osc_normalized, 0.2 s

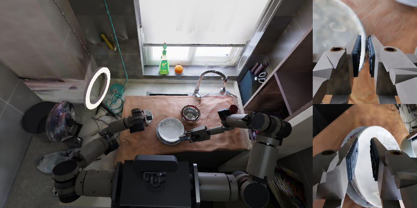R 308 -158 107, -2 80 -60, 57 50 65, 14. L 427 82 78, 21 -12 -97, -95 -27 -18, 8. Camera -86 -21 1238, 50 3 -87, 3 -100 -2

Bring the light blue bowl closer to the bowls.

[0.000, 0.000, 0.000, 0.000, 0.000, 0.000, 0.65, -0.006, -0.001, -0.013, 0.000, 0.000, 0.000, 1.00]
